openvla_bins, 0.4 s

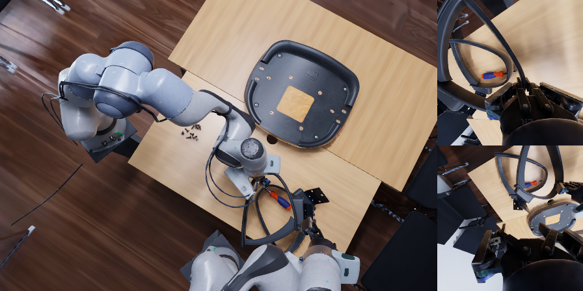R 320 269 941, 34 -15 93, -63 -77 10, 88. L 157 130 1240, 16 35 92, -62 -69 37, 17. Camera 1347, 0 -15 -99

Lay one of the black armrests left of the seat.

128 128 128 128 128 128 255 128 127 120 127 127 128 1
